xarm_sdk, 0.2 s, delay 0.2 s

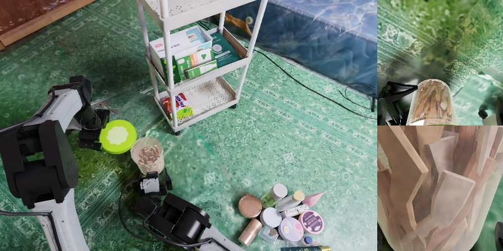R 383 166 27, 98 13 -15, 14 -99 1, 98. L 446 327 203, 5 -2 -100, 100 -5 5, 94. Camera 56 13 907, 53 1 -85, 2 -100 0
right.set_servo_cartesian([383.2, 165.8, 26.6, 174.5, -81.5, 13.2])
right.set_gripper_position(848)
left.set_servo_cartesian([445.7, 326.5, 202.9, 176.9, 0.9, 87.0])
left.set_gripper_position(815)

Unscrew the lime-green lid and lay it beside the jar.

right.set_servo_cartesian([354.9, 169.0, 39.8, 175.9, -81.6, 12.6])
right.set_gripper_position(850)
left.set_servo_cartesian([446.4, 381.0, 163.9, 180.5, 0.0, 85.9])
left.set_gripper_position(759)
